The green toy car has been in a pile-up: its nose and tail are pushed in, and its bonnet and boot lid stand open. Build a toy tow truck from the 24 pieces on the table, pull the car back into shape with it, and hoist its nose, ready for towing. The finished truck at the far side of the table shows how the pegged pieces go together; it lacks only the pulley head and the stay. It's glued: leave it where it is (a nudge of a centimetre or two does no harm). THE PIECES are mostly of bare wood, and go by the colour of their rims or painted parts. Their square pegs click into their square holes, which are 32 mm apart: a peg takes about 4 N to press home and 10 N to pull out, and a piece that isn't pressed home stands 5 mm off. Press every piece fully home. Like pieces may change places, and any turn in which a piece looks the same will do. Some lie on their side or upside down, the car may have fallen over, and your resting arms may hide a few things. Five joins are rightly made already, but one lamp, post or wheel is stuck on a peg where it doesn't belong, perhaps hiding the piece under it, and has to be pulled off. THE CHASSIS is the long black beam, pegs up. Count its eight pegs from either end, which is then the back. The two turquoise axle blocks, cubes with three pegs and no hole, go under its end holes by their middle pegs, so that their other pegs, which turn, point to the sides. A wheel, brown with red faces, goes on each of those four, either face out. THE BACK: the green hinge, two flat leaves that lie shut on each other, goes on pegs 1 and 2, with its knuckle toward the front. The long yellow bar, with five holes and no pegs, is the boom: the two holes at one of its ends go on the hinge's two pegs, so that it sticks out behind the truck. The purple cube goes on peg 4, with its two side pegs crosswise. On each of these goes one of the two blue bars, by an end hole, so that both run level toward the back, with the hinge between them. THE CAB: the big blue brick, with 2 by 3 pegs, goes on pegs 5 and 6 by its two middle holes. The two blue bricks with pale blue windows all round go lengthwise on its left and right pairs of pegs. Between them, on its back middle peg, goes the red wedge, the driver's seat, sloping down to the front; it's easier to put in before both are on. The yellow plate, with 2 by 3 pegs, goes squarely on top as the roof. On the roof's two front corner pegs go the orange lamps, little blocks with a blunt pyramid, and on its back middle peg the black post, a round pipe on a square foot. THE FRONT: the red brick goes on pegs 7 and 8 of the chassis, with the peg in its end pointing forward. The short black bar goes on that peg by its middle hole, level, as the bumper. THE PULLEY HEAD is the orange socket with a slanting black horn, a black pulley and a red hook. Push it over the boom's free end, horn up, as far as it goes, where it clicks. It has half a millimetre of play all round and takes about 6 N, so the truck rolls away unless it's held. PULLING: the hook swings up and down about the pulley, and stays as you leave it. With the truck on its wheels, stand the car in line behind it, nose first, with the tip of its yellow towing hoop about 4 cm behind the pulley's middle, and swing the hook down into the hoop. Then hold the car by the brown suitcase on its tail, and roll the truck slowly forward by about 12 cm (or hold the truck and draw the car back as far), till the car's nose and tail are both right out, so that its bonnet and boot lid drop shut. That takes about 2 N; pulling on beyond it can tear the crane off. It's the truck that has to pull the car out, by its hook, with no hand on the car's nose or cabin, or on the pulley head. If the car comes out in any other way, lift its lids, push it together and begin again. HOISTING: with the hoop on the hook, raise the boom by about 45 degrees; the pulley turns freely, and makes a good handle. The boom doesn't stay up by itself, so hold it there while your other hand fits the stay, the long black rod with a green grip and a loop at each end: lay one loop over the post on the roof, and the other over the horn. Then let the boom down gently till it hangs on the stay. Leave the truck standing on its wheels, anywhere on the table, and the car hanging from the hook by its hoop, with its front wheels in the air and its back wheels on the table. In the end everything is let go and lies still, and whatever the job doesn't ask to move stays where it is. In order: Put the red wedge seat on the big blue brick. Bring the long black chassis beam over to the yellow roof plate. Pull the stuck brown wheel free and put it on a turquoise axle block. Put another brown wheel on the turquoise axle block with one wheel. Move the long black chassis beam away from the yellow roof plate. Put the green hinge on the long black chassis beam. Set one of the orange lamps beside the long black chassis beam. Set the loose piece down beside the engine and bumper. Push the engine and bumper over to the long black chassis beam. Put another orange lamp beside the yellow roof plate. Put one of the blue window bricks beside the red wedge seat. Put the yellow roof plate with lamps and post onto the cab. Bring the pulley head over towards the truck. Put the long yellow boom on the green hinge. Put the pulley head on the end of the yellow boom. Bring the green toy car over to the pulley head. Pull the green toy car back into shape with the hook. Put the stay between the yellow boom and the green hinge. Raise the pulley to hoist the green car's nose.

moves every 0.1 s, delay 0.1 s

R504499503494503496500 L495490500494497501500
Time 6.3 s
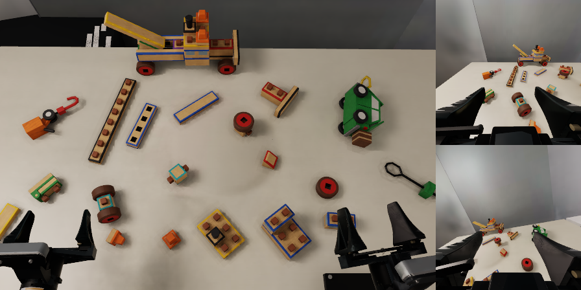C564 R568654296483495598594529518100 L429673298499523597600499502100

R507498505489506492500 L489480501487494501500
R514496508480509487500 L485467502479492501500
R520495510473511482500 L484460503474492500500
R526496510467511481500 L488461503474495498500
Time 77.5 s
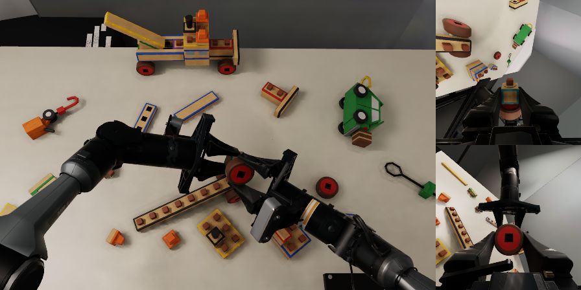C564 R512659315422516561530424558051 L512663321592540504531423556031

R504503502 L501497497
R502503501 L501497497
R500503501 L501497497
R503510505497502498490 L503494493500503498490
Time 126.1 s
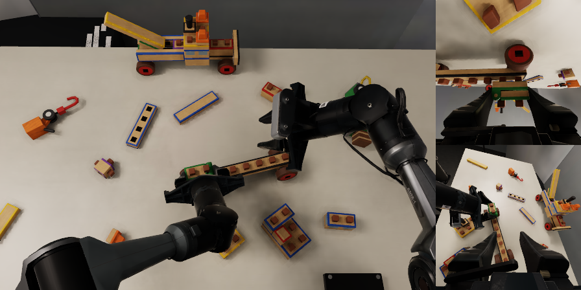C564 R525661335435573520510482598044 L493694327483568572403500477063

L502497500
L502497500
L501498500
L501498500
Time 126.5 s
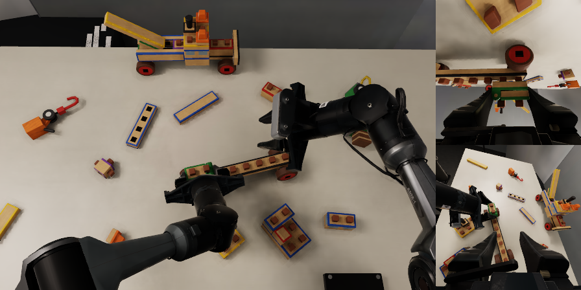C564 R525661335435573520510482598044 L494694327483568571403501477063

L501498500
L500498500
L500498500
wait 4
L500493501501500499490
L501487501
L501489501
L499494500
L497499500
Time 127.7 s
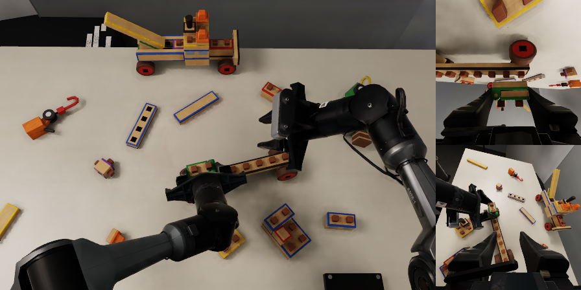C564 R525661335435573520510482598044 L495690327486568572403503478063

L496500499
L496500499
L496500499
L497500500
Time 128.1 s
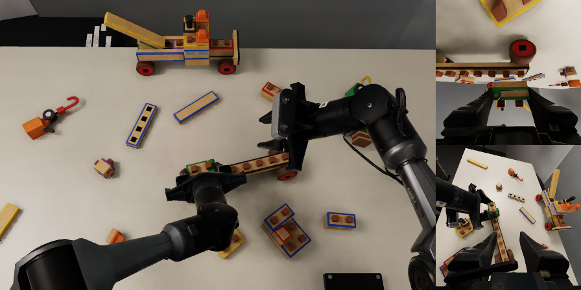C564 R525661335435573520510482598044 L495690327486568572403503478063

hold
hold
hold
hold
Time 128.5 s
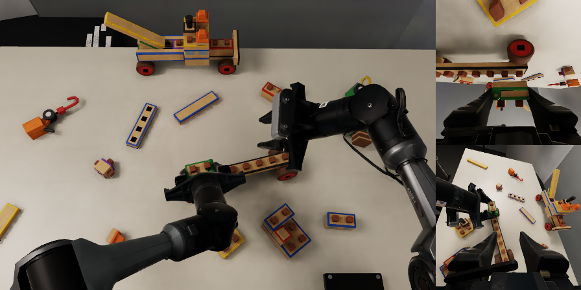C564 R525661335435573520510482598045 L494690327484568572403502477063

L500502500
L499504499499499500490
L498506499499499501490
L498508499
L497509499499499502490
L496511499
L497510499
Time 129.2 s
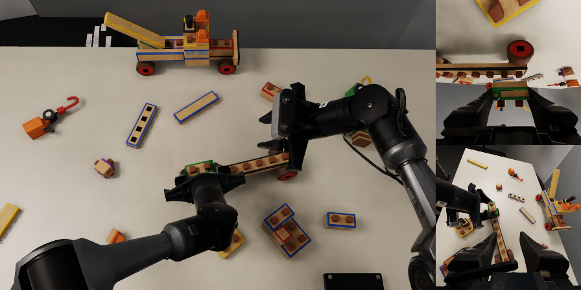C564 R525661335435573520510482598045 L494691327484568572403502477063

L497508499
L498507500
L498506500
L498506499
L498506499
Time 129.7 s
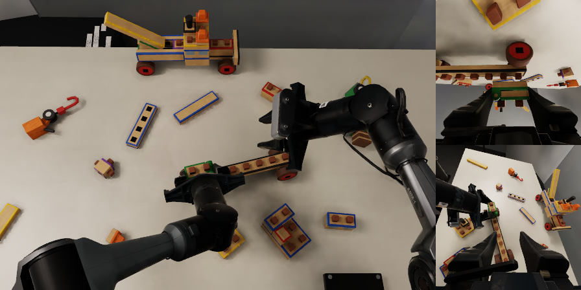C564 R525661335435573520510482598045 L494692327483568571403501476063

L498505500
L499503500
hold
hold
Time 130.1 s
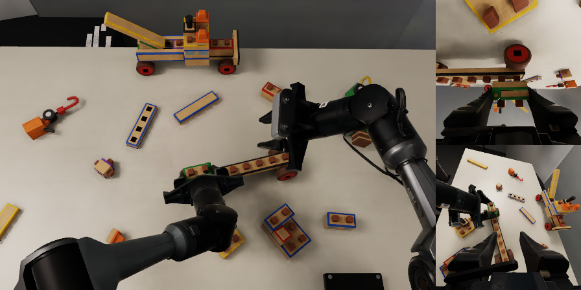C564 R525661335435573520510482598045 L493693327482569571403500476063

hold
L502500501
L502501502
L502501502
L502500501
L503499501
